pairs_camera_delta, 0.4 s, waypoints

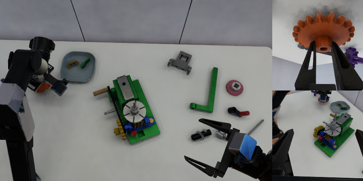R 146 118 590, -87 -32 38, 45 -82 34, 96. L -365 -40 932, -35 17 92, -51 79 -34, 24. Camera 894, 0 -38 -93

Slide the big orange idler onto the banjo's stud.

R: position x=+0 y=+0 z=+0 grip=+1 | L: position x=+51 y=+26 z=-44 rotation rx=-0.1 ry=+18.5 rz=-19.9 grip=-24
